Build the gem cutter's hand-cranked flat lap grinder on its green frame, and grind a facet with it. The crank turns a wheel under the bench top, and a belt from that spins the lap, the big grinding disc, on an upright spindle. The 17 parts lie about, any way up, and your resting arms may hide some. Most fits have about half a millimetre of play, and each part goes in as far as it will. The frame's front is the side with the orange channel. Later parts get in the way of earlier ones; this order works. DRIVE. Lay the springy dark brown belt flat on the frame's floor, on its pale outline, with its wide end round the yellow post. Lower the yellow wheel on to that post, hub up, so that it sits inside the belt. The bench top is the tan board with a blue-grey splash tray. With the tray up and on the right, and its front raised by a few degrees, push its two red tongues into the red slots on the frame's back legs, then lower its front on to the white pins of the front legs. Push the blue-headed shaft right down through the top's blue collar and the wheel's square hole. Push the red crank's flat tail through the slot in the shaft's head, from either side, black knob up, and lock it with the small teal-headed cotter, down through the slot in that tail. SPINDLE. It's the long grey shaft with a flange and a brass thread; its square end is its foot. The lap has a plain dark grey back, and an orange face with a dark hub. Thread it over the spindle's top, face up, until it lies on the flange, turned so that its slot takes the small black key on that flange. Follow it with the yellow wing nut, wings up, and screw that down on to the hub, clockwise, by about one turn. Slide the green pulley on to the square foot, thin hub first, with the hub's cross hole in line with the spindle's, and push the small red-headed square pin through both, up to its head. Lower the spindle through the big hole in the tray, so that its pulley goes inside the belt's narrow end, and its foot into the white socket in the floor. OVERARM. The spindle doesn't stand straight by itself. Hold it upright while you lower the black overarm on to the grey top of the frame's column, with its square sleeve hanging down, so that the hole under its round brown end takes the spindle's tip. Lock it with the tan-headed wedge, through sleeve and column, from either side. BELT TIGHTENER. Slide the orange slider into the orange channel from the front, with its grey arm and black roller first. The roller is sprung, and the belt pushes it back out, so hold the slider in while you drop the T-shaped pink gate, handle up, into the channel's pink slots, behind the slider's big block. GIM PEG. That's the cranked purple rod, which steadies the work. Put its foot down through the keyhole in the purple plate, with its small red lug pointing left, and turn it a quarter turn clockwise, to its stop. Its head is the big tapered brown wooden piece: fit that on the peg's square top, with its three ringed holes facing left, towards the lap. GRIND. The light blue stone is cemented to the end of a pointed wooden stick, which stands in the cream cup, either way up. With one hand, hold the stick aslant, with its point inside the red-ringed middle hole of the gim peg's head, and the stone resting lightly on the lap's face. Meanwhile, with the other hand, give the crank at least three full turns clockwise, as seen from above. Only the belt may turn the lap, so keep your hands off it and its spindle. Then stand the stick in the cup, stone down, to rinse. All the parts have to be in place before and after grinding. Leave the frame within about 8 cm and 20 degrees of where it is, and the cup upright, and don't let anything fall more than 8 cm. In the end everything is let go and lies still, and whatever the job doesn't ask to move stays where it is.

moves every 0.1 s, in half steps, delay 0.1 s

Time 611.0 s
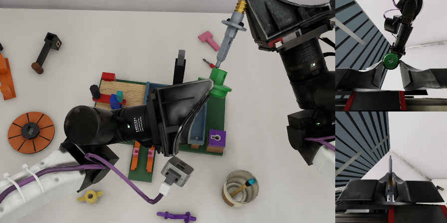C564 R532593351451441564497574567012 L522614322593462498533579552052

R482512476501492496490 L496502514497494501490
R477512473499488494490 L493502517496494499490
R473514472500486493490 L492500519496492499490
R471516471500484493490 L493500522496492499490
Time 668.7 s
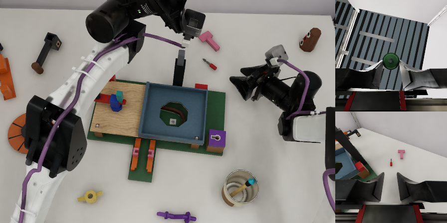C564 R556708386432519571572505569041 L515594366581445479526501597052

R483522518512498493500
R477512523512498493500
R476506529513498494500
R479496532513498494500
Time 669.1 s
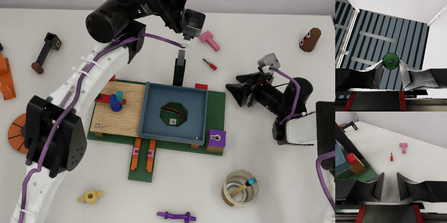C564 R554715386431521570572505569041 L515594366581445479526501597052

R484488530515500496500
R488486528513500494500
R487488527512500496500
R484490528512498496500
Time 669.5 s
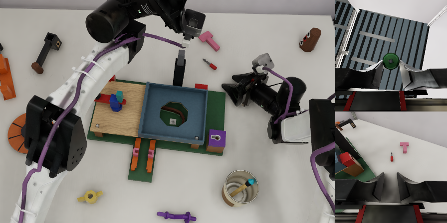C564 R552717388432521570572503569041 L515594366581445479526501597052

R485494526511498498500
R488492521509498497500
R492492516508498498500
R492492512507498497500
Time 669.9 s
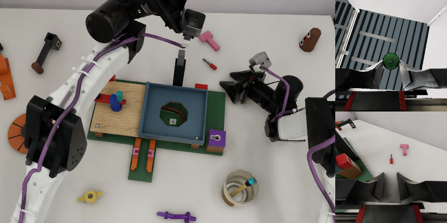C564 R551717390431519570572501570041 L515594366581445479526501597052

R493492510507498497500
R493492510
R493492510
R493492510
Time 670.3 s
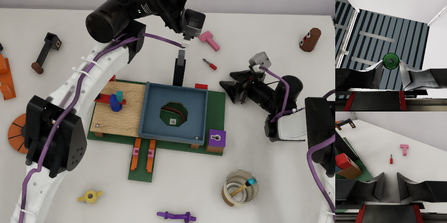C564 R551717390431519570572500570041 L515594366581445479526501597052

R496492507
R498492506
R501496503
hold
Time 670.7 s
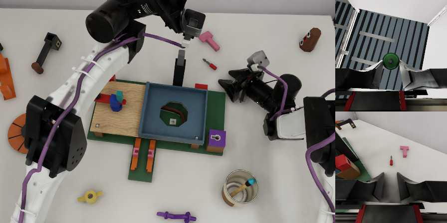C564 R550716391431518570571498570041 L515594366581445479526501597052

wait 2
R488500514499502502493
R479502527499504502493
R474502531499504502495
R474510528
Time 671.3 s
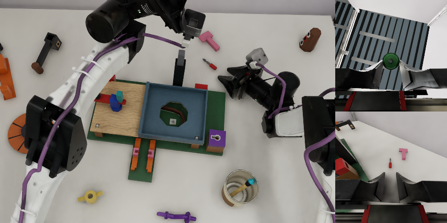C564 R548715394431517571571496570036 L515594366581445479526501597052

R479516520493502503500
R488518518492504502500
R492518512492504502500
R492516509492502502500
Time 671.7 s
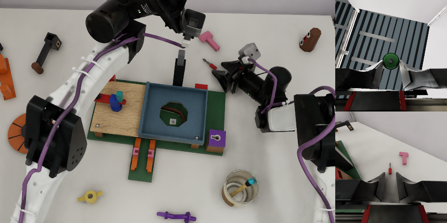C564 R545715398432516571572495569036 L515594366581445479526501597052

R489514509493502503500
R488514511493502503500
R488514511493502503500
R490512508491500503500
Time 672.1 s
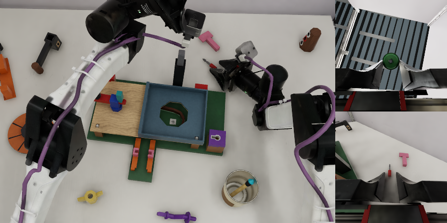C564 R543715400432516572572495569036 L515594366581445479526501597052

R495512504491500503500
R497510501491502503500
R499512497491502503500
R499512497492502504500
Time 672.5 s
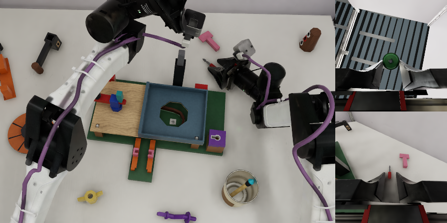C564 R543716401432516572572495569036 L515594366581445479526501597052

R498512496493500503500
R498510496493500503500
R499510497493500503500
R499506497
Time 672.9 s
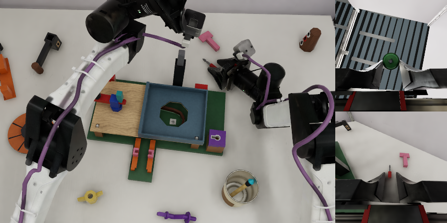C564 R542716401432517572572497569036 L515594366581445479526501597052

R499504497
hold
hold
hold
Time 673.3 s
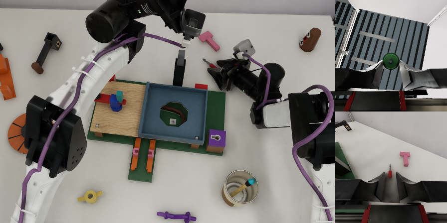C564 R542717401432517571572498569036 L515594366581445479526501597052

R500502500500500500464
R500502500500500500464
R500502500500500500476
R500502500500500500491
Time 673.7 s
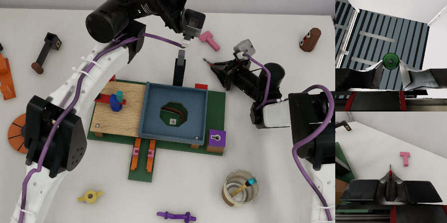C564 R542717401432517571572498569010 L515594366581445479526501597052

R500502500501500498491
R500502500501500498491
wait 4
R500468500 L509478494484506502490
R499434502500500500491 L515456488469510506490
R496406502496500502491 L518452483461512508490
R494378506493498503491 L517450478460512507490
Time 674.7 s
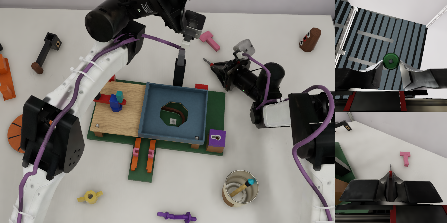C564 R542717401432519571572500569010 L516592365582446481528508596052

R493354510497500505491 L513462480460510502490
R495368511 L513488502466506501490
R496372507498500506491 L516510513462506503490
R493382500490500508491 L516522516458506506490
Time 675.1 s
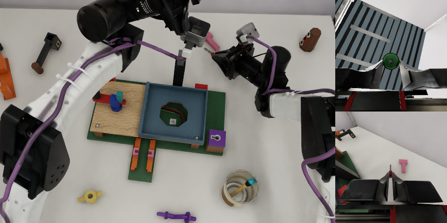C564 R541702402432520570572502569010 L517583358582445483533520592052

R489376498484500509491 L518526509452508507490
R491384499490500508491 L512512501464506503490
R491374492489500509491 L504502486468506501490
R489374483484500509491 L499508483468504501490
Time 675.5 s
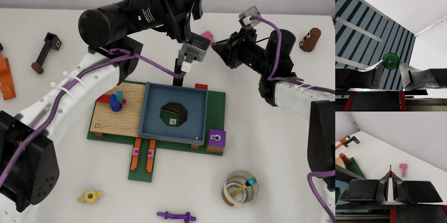C564 R540692403431524568572509569010 L519586357584447489534537586052

R488372478476500511491 L503524485461506505490
R490384479484500509491 L506522492469504503490
R489380469482500509491 L504526486469504503490
R490386457478500512491 L503536485466504504490
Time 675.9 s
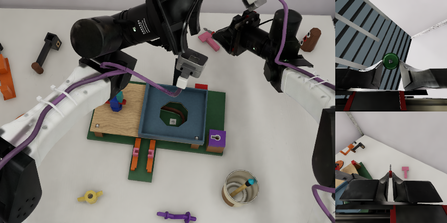C564 R538680402430529566571518568010 L518586352585448494535548580052

R489382452469500513491 L502552482460506507490
R490392457478500512491 L504538486469504503490
R489386447478502512491 L499538480469504503490
R490390436475502512491 L496548478468504505490
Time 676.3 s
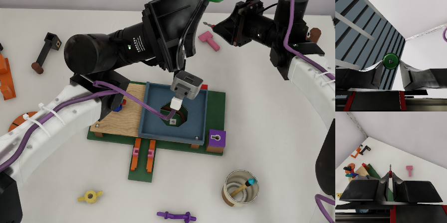C564 R537671399430534562571529564010 L518591347587450499535560572052

R488386427469502513491 L494568472461504508490
R492398440481502511491 L499552480469504506490
R494396433481502511491 L497554476471504504490
R496400423476502511491 L493562474469504506490
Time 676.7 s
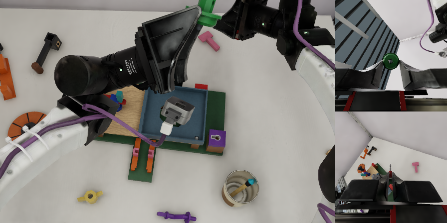C564 R535661392429540558570541559010 L515597340589454504534571561052

R495394415471502512491 L491586467463504509490
R496404427481502511491 L497568476471504507490
R495404417481502511491 L495564475472504506490
R497408411478502512491 L492570476472502506490
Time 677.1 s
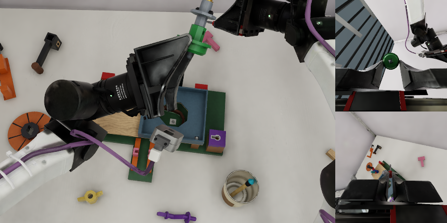C564 R534654386428544553569550552010 L513606334590458509532580551052

R494402405475502512491 L489594469466502508490
R497410418483502511491 L494576477473504508490
R496410408483502511491 L499544490483502503490
R498412402482502512491 L507522504491502499490
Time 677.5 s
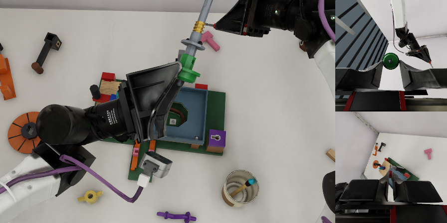C564 R533646377427548549568558545010 L510615328592463513529587541052

R498408395479504513491 L511522512493500500490
R498418412485502512491 L512524511494502501490
R499416408486504510491 L513524509
R500418403485504512491 L513524509
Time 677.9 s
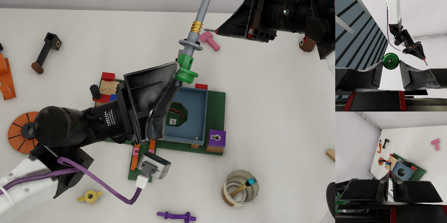C564 R532638367427551545567564537010 L509615328592463514529587540052

R499418393482504512491 L512522508
R501426409488504511491 L512520508
R503424406491504511491 L507510504
R502424403492504512491
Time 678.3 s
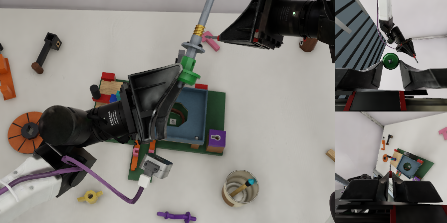C564 R531631357426552542565570530010 L511619330593465514528589536052

R503424394489504512491 L498492496
R504432411493504510491 L496490495
R506428408498504511491 L498494496
R506430405497504512491
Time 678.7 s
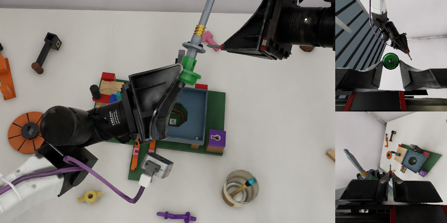C564 R531624346425551541563573525010 L511618329592463514529588538052

R504432397497504512491
R504440414498504511491
R503440413502504511491
R504444418504504512491
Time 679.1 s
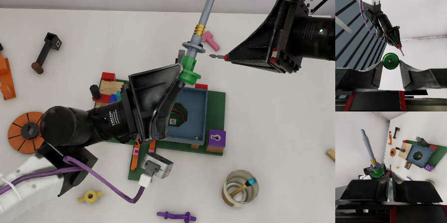C564 R530617336423549541561576523010 L511618329592463514529588538052

R503448420506506513491
R502454425505504511491
R504464440503504509491
R493478467504504508491
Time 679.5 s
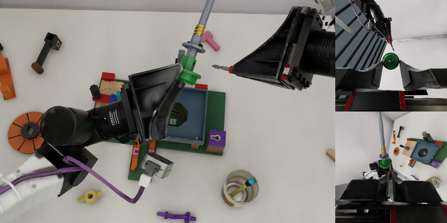C564 R530610325421544542557578525010 L511618329592463514529588538052

R488492485503504507491
R483498493504504505491
R484490499508504506491
R484482502510504507491
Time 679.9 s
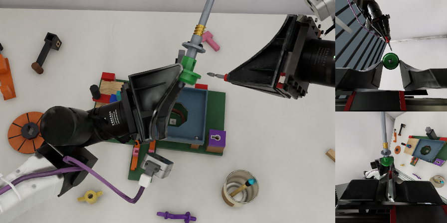C564 R527612324421546541557579522010 L511618329592463514529588538052

R486480500512504508491
R487480498512504508491
R491482499512504508491
R498478496512504508491
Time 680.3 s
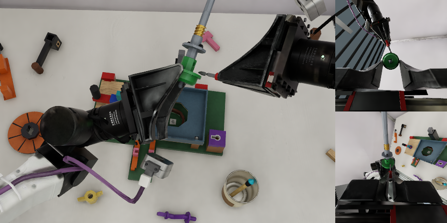C564 R524613325421545542557579522010 L511618329592464513529588538052

R503476495512504508491
R506476492510502507491
R506478492510502507491
R506478492508502506491
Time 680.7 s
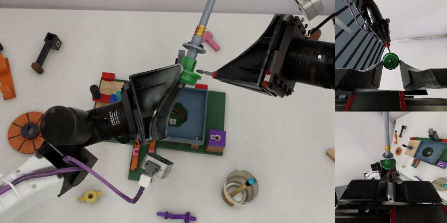C564 R524613325421544543556580522010 L511618329592464513529588537052

R506480492508502506491
R503484495508500503491
R501494498
R499502504
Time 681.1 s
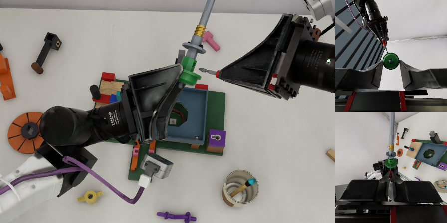C564 R524610324420540545554580526010 L511618329592464513529588537052

R498508506
R498508506
R499508504
R499508504
R499508504
R498508503
R498506503
R499506502
R499504502
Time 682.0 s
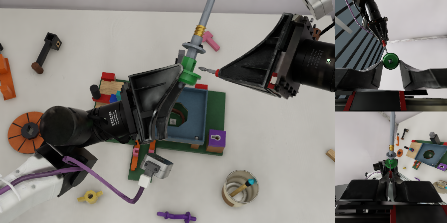C564 R524610324420540545554580526010 L511618329592464513529588537052

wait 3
R498502503500502500491
R494506506502504501491
R492506509
R491500506
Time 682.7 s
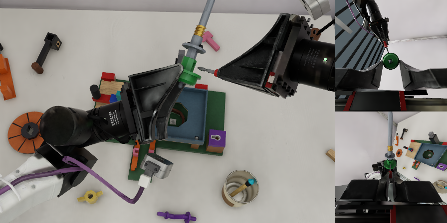C564 R523613326421542545556579524010 L511618329592464513529588537052

R496484499506504506491
R498480499506502506491
R499482497504502505491
R499480494504502505491
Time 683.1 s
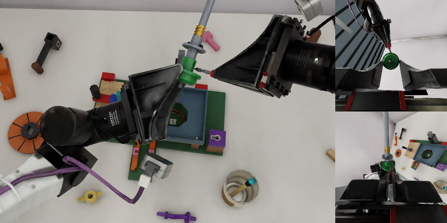C564 R523613326422542546556579524010 L511618329592464513529588537052

R499480494504502505491
R499480494504502505491
R501482496504500505491
R502484494505500503491
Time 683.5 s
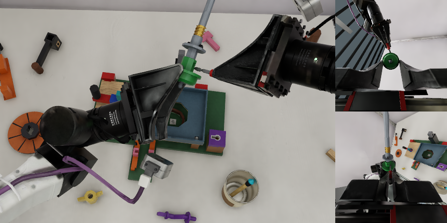C564 R523613326422542546556579523010 L511618329592464513529588537052

R502484494505500503491
R502484494505500503491
R501488496
R498492499
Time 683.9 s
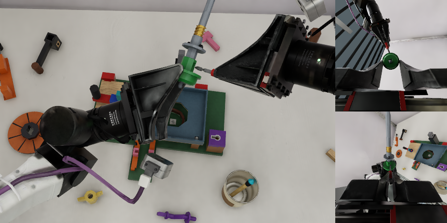C564 R523612326421540547555580524010 L511618329592464513529588537052

hold
hold
R500506500
R499506502
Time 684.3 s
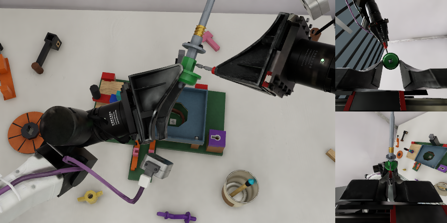C564 R523610326421538547554580526010 L511618329592464513529588537052

R499508502
R499506502
R499506502
R500506500
R500506500
R499506502
R499506502
R499506502
R500506500
R500506500
R501504498
hold
R498502499
R496502502
R493502503
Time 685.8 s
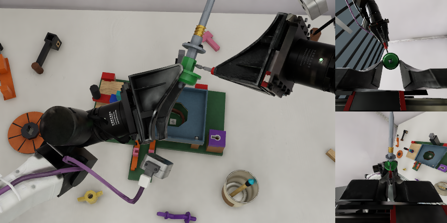C564 R523611326421539547555580525010 L511618329592464513529588537052

R491504506497500501491
R494502506
R497500505
R497500505
R498500503
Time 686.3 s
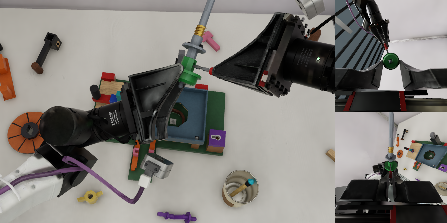C564 R522611326421540546554580524010 L511618329592464514529588537052

R498500503
R498500503
R498500503
hold
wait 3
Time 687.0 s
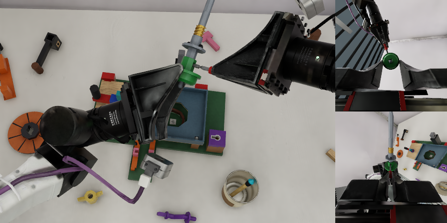C564 R522611326421540546554581524010 L511618329592464514529588537052

R496504502503502499491
R493506503506504499491
R489508505506504499491
R488510507
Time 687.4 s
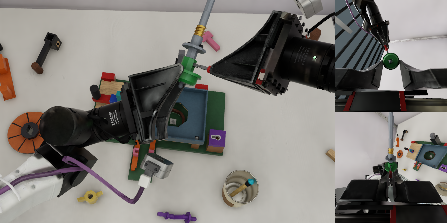C564 R521612327422540548555580524010 L511618329592464513529588537052

R491506503
R491506503
R488508507
R488508507
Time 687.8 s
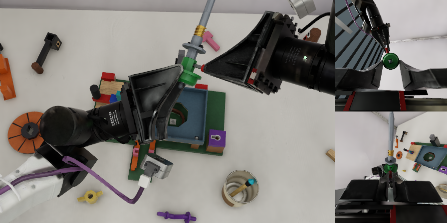C564 R519613328422540549556579524010 L511618329592464513529588537052

R487508508
R483510511
R482510512
R478512514
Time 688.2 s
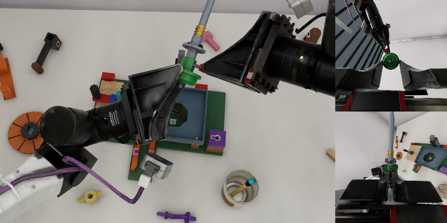C564 R519613329423540549556579524010 L511618329592464513529588537052

R476514515
R500500500500500500491
R500500500 L502500497
R501500498 L503500495
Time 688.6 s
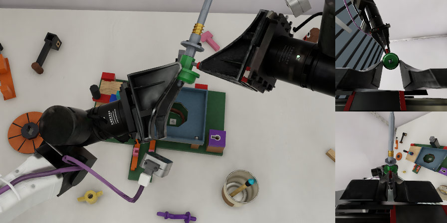C564 R518613329423539550556579525010 L510618330592464514529588538052

L503500495
R499502502501500503491 L503500495
R498504506 L503500495
R493508507501500506491 L502500497
R488508511 L502500497
R485510512 L503500495
R481512514 L503500495
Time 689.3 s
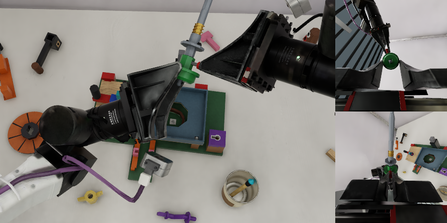C564 R518613329423539551556579525010 L510618330592464515529588537052

R477514516 L503500495
R474514517 L503500495
R476514515 L504500493
R477514513 L506500492
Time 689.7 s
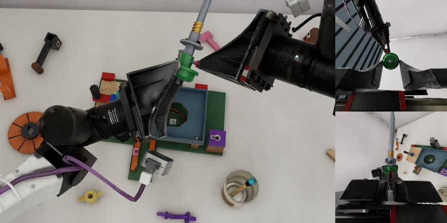C564 R517613330423538552556579525010 L510618331591463517529588537052

R478516512 L507500490
R478516512 L507500490
R478516512 L507500490
R478516512 L508502488
